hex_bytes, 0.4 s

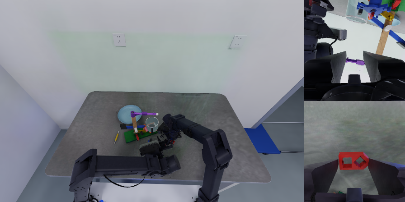R 129 783 385, 0 100 -1, -59 -1 -80, 51. L 16 646 341, -11 24 96, -96 22 -16, 31. Camera 849, 0 71 70, 100 0 0

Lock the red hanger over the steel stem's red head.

7CB72673C6416A8964E658067FF8038007FD7E9A43
